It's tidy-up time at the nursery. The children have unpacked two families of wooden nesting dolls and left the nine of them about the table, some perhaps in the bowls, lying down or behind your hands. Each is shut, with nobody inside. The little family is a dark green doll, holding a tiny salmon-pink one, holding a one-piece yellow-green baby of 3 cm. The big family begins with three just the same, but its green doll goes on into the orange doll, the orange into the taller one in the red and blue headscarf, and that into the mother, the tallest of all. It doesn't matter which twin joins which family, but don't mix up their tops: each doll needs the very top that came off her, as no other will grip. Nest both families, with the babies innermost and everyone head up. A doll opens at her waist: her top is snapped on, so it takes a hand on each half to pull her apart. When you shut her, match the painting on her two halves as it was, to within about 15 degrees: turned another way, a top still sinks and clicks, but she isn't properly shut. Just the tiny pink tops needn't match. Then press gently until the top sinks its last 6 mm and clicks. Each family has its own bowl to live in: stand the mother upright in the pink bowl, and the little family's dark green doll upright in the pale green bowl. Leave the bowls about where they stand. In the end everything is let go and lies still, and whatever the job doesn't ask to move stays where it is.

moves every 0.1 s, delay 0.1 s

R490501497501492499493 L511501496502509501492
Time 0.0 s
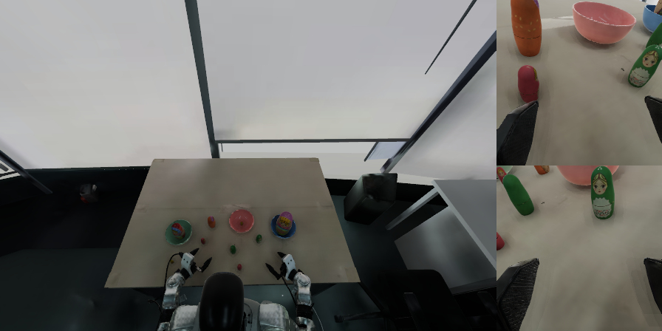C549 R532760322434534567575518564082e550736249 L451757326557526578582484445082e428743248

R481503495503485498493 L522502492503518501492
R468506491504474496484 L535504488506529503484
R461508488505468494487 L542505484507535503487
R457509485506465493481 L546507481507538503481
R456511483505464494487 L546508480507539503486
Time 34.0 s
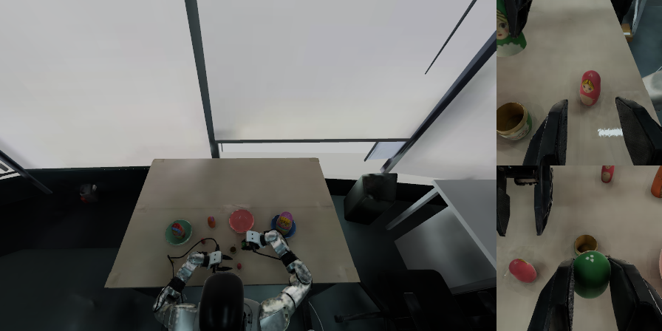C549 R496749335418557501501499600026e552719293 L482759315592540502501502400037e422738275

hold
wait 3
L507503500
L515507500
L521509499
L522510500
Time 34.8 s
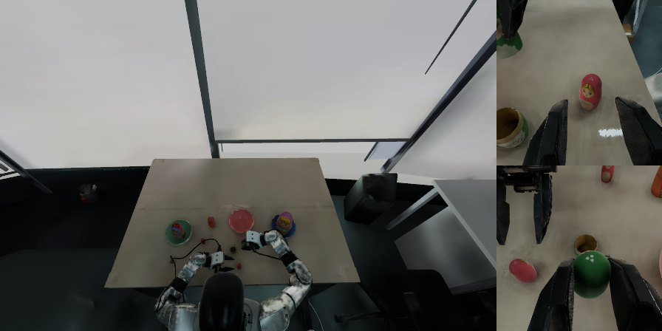C549 R496749335418557501501500600026e552719293 L485760315592540502502502400037e423739275

L517509500
L513507500
L506504500
L503502500
hold
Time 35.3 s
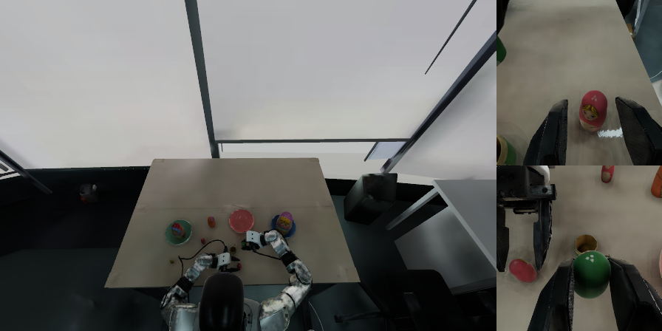C549 R496749335418557501501500600026e552719293 L491763315591541502502502400037e427741276

hold
hold
L502499500
hold
hold
hold
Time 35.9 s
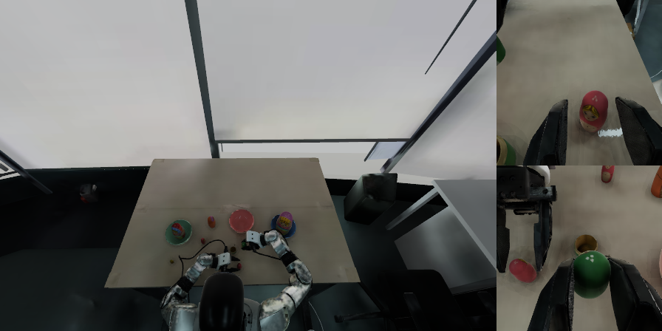C549 R496749335418557501501500600026e552719293 L491763315591541502501502400037e427741277

hold
L500500500500500499473
L500500500500500499473
L500499500500500499485
L500500500500500500493
L500500500500500500493
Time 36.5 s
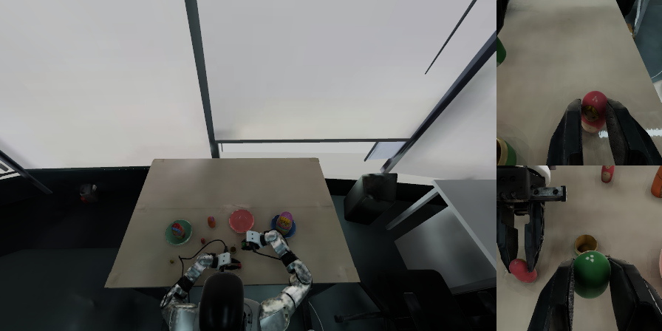C549 R496749335418557501501500600026e552719293 L491763315592540502501502400017e427741277

L500500500500500500493
L500495500
L500490500
L496475507
L492464516
L485464533
L479471545
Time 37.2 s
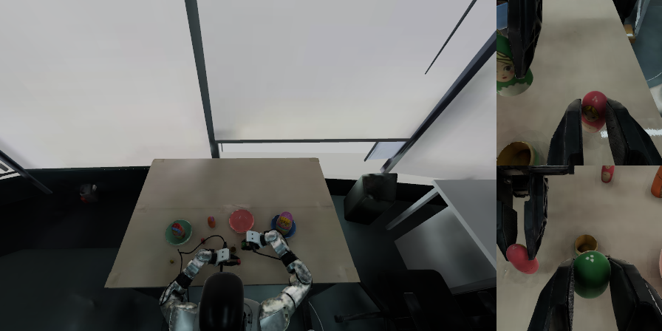C549 R496749335418557501501500600026e552719293 L490754319591540502500503400016e426739281

L478493546
L480510538
L487515522
L493512511
L497505503
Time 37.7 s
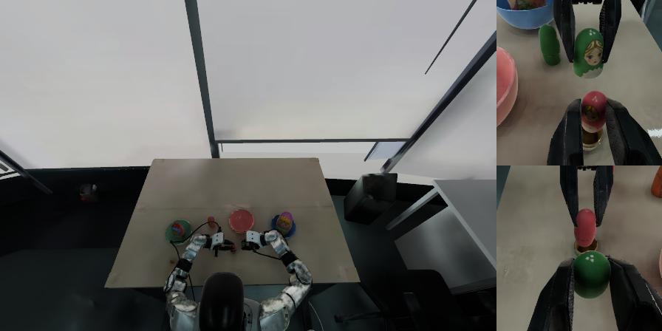C549 R496749335418557501501500600026e552719293 L483753334592540502502501400016e429734290

L499501501
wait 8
L500500501
L500501501
L500505501
L500510500
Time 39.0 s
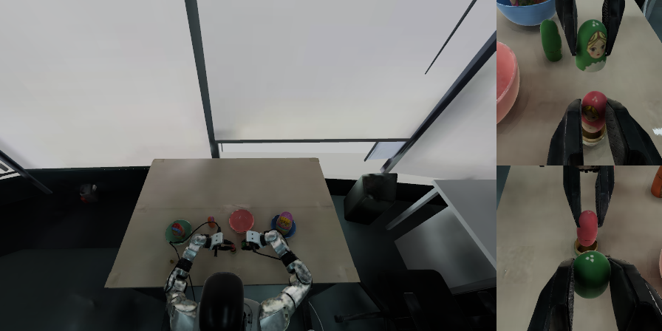C549 R496749335418557501501500600026e552719293 L483754334592540502501502400016e429734291

L501512500
L501514499
L501515499
L500516499
L500512499
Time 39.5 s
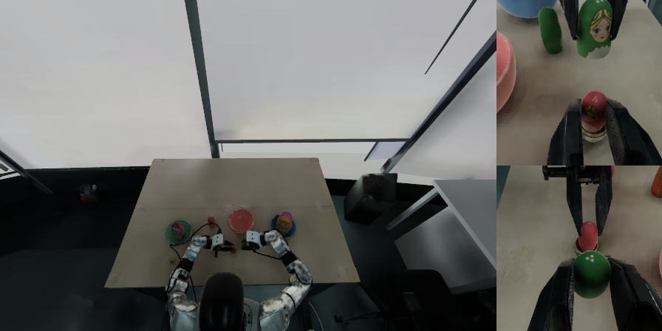C549 R496749335418557501501500600026e552719293 L483759334592540502502503400016e431735290

L500507498
L501503498
L502502498
L502502498499500500526
L502502498499500500526
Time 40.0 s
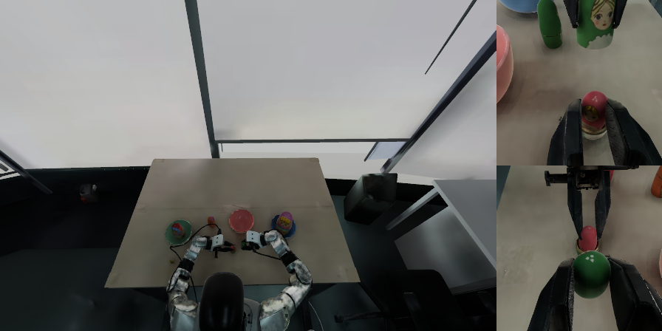C549 R496749335418557501501500600026e552719293 L482761334592540502502503400020e431736290

L501502498499500500517
hold
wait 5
L496499500
L492498500
R489500500499500498490 L481495500
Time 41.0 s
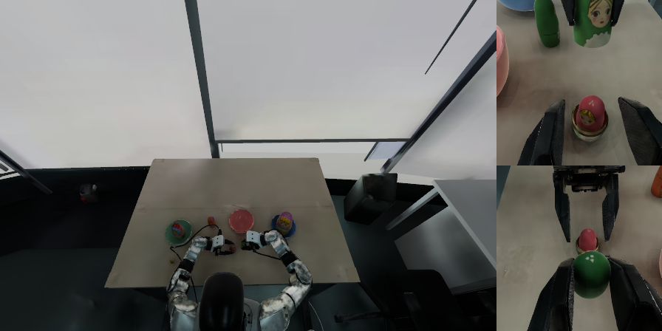C549 R496749335418557501501500600026e551719293 L482761334591541502501501400041e431736290

R477500499 L473491500
R466501498499500497490 L475491500
R461502498 L481492500
R473504499 L490494501
R487506499 L494496501
